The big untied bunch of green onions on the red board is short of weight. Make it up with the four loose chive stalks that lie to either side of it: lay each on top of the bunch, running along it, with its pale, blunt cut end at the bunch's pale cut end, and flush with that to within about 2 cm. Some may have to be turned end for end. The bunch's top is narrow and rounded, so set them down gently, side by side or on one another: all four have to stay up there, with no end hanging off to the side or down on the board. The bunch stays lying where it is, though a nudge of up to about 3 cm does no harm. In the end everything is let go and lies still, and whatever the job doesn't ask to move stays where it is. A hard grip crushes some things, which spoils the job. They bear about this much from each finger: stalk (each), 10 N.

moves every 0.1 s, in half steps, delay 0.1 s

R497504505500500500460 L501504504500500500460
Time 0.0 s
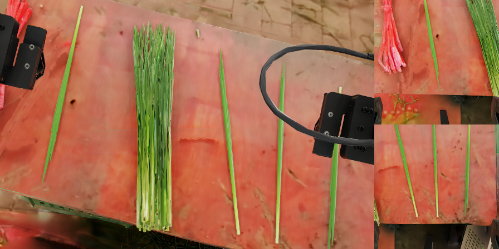C559 R567600307508588547598500482098 L457600330511588546598498482098

R496508509500498500460 L500508510500498500460
R486526528500496500460 L501524533502496500460
R476544549500494500467 L503538555504492499467
R477542540498494500479 L505536546500492500479
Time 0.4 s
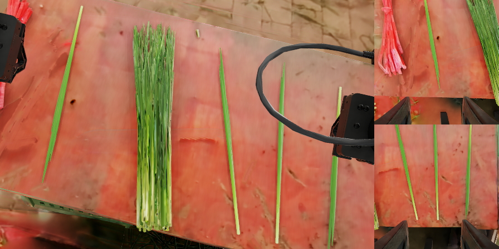C559 R566602310508587548599500484040 L457603333510587547598498482040

R477546540496496501494 L505540546498490500495
R476546547498496500500 L503540557502490500500
R470554554498494500500 L503548565502488500500
R478546538 L503542547500490498500
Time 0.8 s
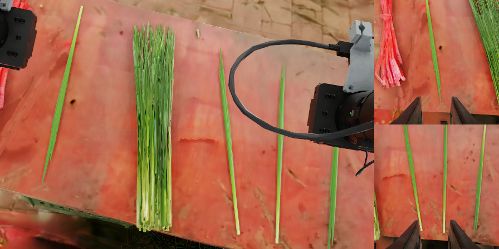C559 R562609318505587549599500490027 L458610342509587548599498485027

R476546538498498500500 L505540546500488498500
R474548547500496500500 L505538556504488499500
R470558556498494500500 L505548567502488500500
R477550540 L503544547498488500500
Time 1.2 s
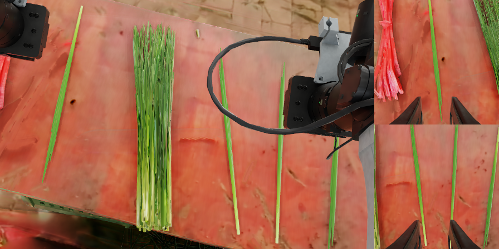C559 R557617328502587550600501494027 L458618353507587549599498489027

R476550538496496499500 L502544545500488500500
R474548547500496498500 L503540549504488499500
R468556555500494498500 L505550554502490500500
R476550538 L505544538498490499500
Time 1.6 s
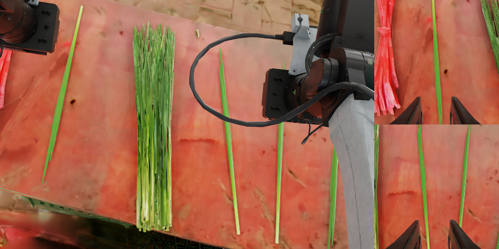C559 R553625337501586551600500498027 L459626361504586550600499493027

R478554536496496501500 L504546528500492498500
R477554542498496500500 L504548524502492500500
R473562543498494500500 L503552520502494500500
R476578530496496499500 L503570512
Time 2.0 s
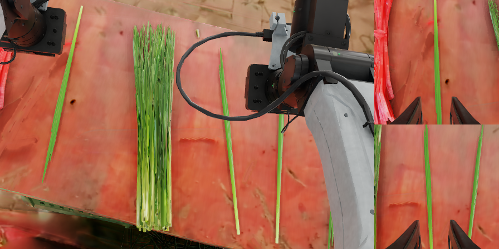C559 R550632343499586551600500501027 L459633365503586551600499496027

R482586521496496499500 L501578506
R487564507 L502558500
R492568500 L502560500
R496570499 L503562505
